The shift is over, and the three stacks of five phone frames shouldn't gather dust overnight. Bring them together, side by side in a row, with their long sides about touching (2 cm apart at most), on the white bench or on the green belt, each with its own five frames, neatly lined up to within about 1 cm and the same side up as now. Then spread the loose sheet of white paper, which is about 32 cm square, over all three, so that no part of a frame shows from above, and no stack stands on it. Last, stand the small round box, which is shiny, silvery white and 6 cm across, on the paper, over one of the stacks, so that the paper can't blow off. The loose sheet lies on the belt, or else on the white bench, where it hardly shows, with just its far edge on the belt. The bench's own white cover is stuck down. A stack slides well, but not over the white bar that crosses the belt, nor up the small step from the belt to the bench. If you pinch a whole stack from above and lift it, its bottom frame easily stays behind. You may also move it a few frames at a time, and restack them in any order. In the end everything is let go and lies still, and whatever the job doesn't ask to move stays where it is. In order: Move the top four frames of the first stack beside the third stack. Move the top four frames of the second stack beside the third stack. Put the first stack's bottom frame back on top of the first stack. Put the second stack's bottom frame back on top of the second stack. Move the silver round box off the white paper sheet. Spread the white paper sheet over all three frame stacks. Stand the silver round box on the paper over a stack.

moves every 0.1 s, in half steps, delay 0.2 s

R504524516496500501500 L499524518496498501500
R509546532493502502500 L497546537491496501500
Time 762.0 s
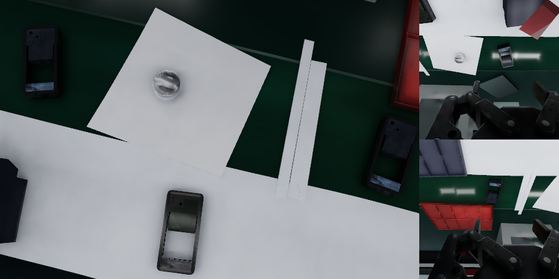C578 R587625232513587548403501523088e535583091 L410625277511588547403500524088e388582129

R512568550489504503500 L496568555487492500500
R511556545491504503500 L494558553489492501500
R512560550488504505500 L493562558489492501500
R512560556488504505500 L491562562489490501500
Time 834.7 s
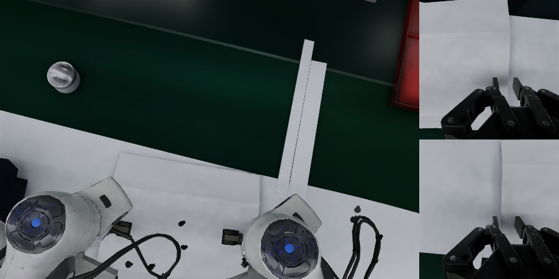C578 R524710244500600500401500511034e545558171 L449710252500600500401500516030e409556190

R523440492 L476444530500500500505
R535430490 L472444558
R531444489 L477462556
R535454488498498499506 L474484571500502500507
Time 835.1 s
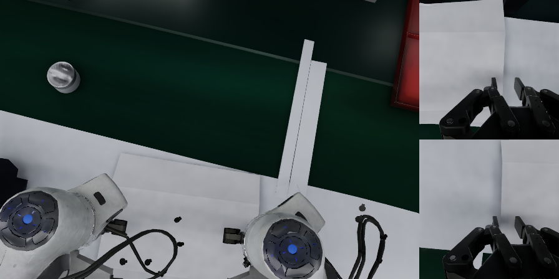C578 R525705245500600501401500512034e546557166 L446704253499600500401499515035e406556185

R538466486498498501506 L472502584498502499507
R541470488496496501506 L471510596496502501507
R547470489496496501508 L470518606494502500508
R547468491496496501507 L470528612493500502508
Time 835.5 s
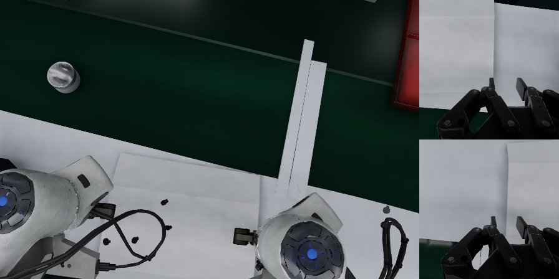C578 R530699245501600502401501512040e548556159 L442699262500600503401500514042e405556184

R547468491498496501507 L472534613493500502506
R547468491498496501507 L471538615491502501507
R547466489498496501507 L471538615491502501507
R547466489498494501507 L469538614493502502507
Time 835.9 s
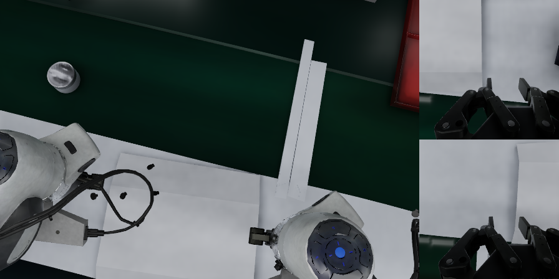C578 R537695245501600501401501513047e549556154 L437699275500600503401500512050e406556193

R547466489498494501507 L467538615493502502508
R549466490498494501507 L467540615493502502507
R549468492498494501507 L465540613493502502507
R549466492498494499508 L465542613494504500507
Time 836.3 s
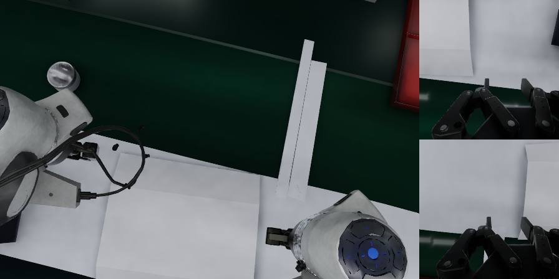C578 R543691245500600501401500513060e551556150 L433700289500600503401500511064e408558203

R548466494498494499507 L465542615494504500508
R546466493498494499507 L465544613494502500507
R547464496498494501507 L467546613492502500508
R547464496498494501507 L467546613492502500507
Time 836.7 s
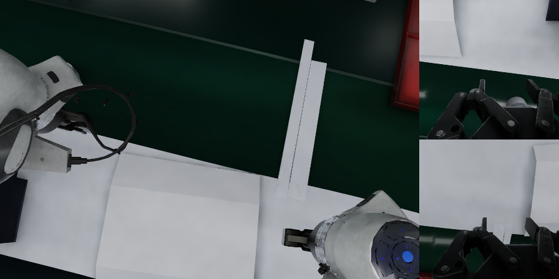C578 R550687245500600501401500513068e552556146 L428700303499600503401499511071e409560213

R549462498498494501507 L470548612492502500507
R546462500498494499507 L470550610494502498509
R544464501498494499507 L473552601494502498510
R538468499498494501507 L477552589492502498509
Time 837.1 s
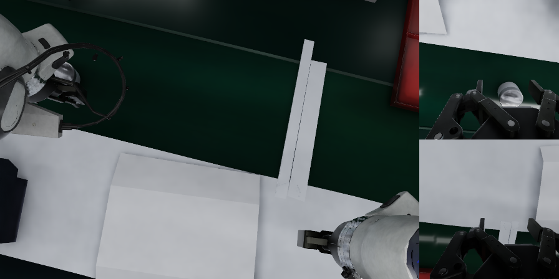C578 R556683244500600501401500513075e552556142 L422700317498600503401498510079e409564222

R532472499496494501500 L483550576493502496500
R525478499496494501500 L489548564493502496500
R525478499496494501507 L493554550493502496500
R525478499498494501507 L496558541493502496500
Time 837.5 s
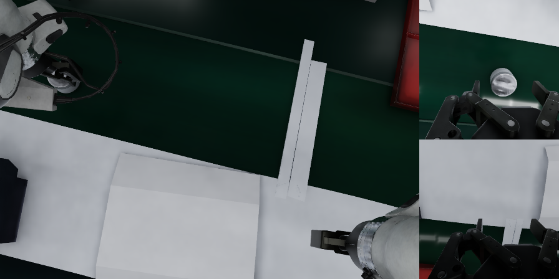C578 R561680244500600501401500513082e553556140 L419701327497600502401497510088e410568229

R527478500498494499507 L498560533494502494500
R527476500498494499500 L497560530495502494500
R526478497498494501500 L498560529495502494500
R523478499498494501500 L499558529495502494500
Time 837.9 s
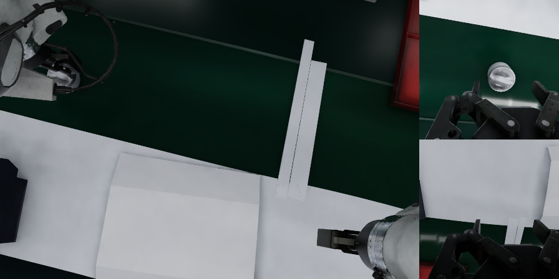C578 R563679245501600502401500513089e553556140 L418703330497600502400497509088e410570232

R523478499496494501500 L499558531495502494500
R517482499496494501500 L500556527495502494500
R513484500496494501500 L501552523495502494500
R509488499498494501500 L502550520495502494500
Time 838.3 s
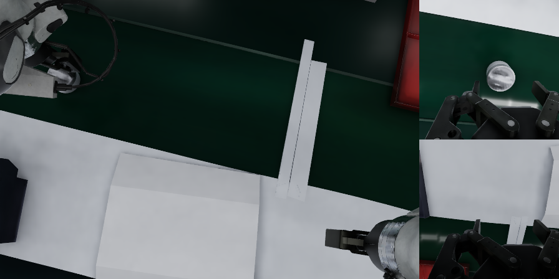C578 R566677244500600501401500513089e553556139 L417705331497600501400497509088e410571234

R509490499498494501500 L503548518495504494500
R509490499498494501500 L501546517496504493500
R507490498498494501500 L501546517496502493500
R507490498 L502546513495502494500
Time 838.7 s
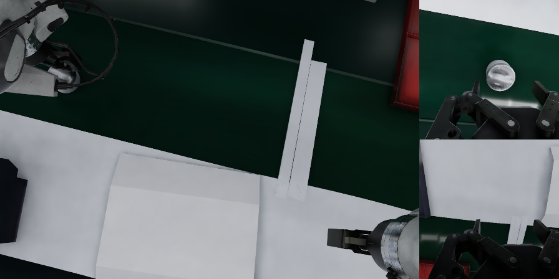C578 R566677244500600501401500513089e553556139 L417705332497600501401497510088e410572235

R504492499 L504542507
R502496501 L508534502
L509520499
L505506497
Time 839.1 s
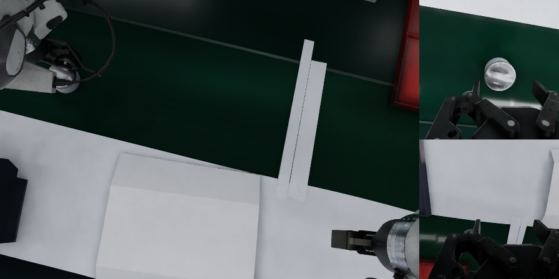C578 R567675244500600500401500511089e553556139 L417710334499600500401499511088e410575239

L501496496
L499490496
L497490495
L497492495
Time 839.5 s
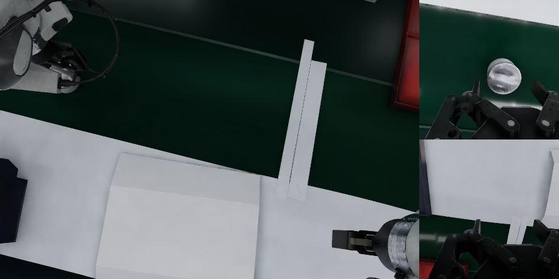C578 R567675244500600500401500511089e553556138 L418712335499600499401499511088e410576241

L498492493
L500492494
L500492494
L500494492
L499496491
L499500489
L499502489
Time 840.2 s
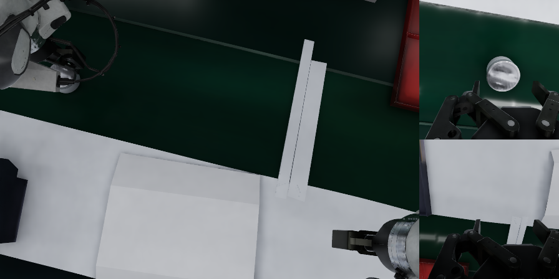C578 R567675244500600500401500511089e553556138 L418711335499600500401499511088e410576240

L499502491
L499500496
hold
hold
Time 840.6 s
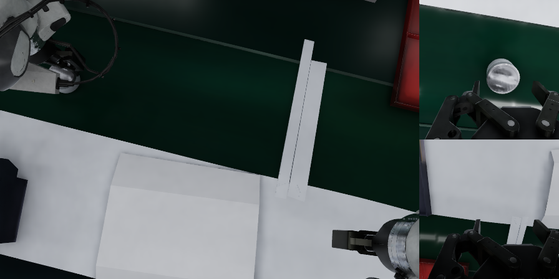C578 R567675244500600500401500511089e553556138 L417711334499600499401500511088e410576240

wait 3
L501512502
L504522507
L504532507
L504542507
L503550511
L502556513
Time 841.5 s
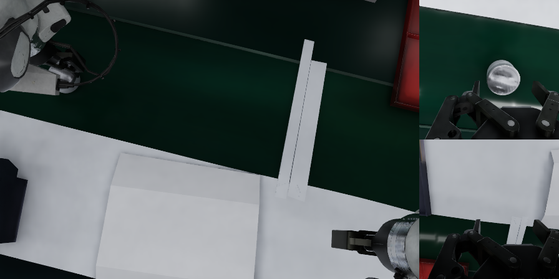C578 R567675244500600500401500511089e553556138 L418712333499600499401500511088e410576240

L502556515
L502556515
L503544518
L503534518
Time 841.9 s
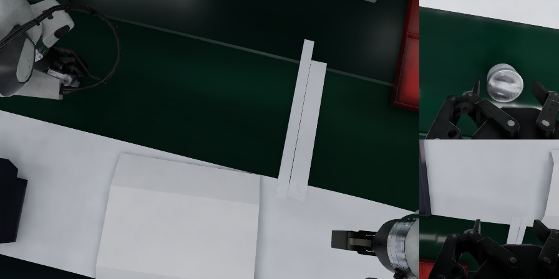C578 R567675244500600500401500511089e553556138 L418717332499600499401499511088e410578242

L503524518
L502520520
L502518520502498499460
L502518520502498499460
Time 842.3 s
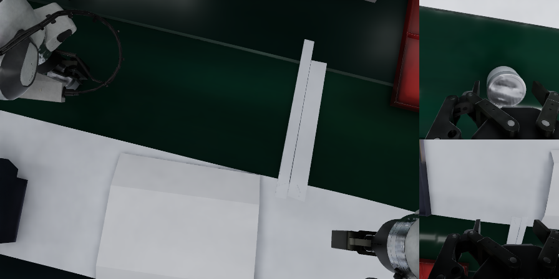C578 R567675244500600500401500511089e553556138 L418719332499600499401499511088e410579243

L503518518502498499460
L504516516500500500460
L502514513500500500460
L502514507500500500460
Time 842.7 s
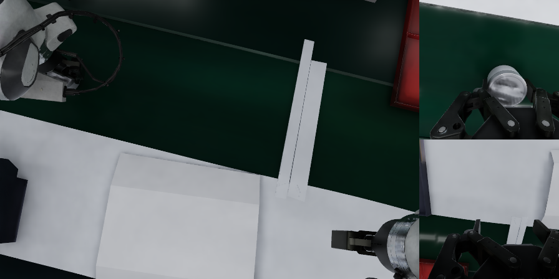C578 R567675244500600500401500511089e553556138 L418720334500600500401500511062e410579244

L501514502498500499460
L500514500
L500512500
L500512500
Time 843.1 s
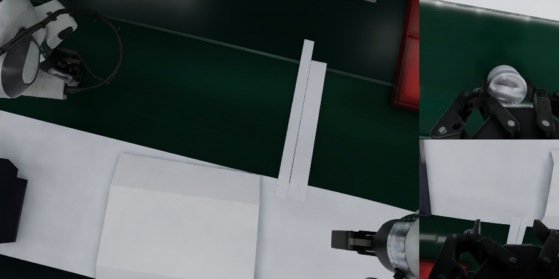C578 R567675244500600500401500511089e553556139 L418720335500600500401500511062e410579244

L500512500
L501480498
L501446496
L507406490498506499490
L512366481498510499490
L527364454498514499490
L539376428499516502490
L538408417499514502490
